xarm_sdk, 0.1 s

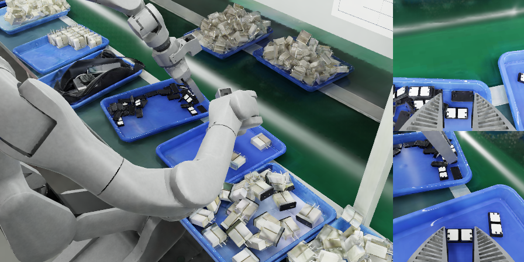R 600 -43 29, 29 59 -76, 90 -44 0, 40. L 650 116 71, 45 -10 -89, -19 -98 1, 45. Camera -121 -813 910, 49 59 -64, 77 -64 -1
right.set_servo_cartesian([599.8, -42.7, 28.8, 179.7, -40.8, 64.1])
right.set_gripper_position(287)
left.set_servo_cartesian([649.7, 116.4, 71.1, 179.5, -27.2, -10.9])
left.set_gripper_position(321)

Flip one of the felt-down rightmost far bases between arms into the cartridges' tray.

right.set_servo_cartesian([600.1, -42.8, 28.4, 179.5, -40.7, 64.2])
right.set_gripper_position(243)
left.set_servo_cartesian([650.5, 115.6, 62.1, 179.3, -27.1, -10.9])
left.set_gripper_position(338)
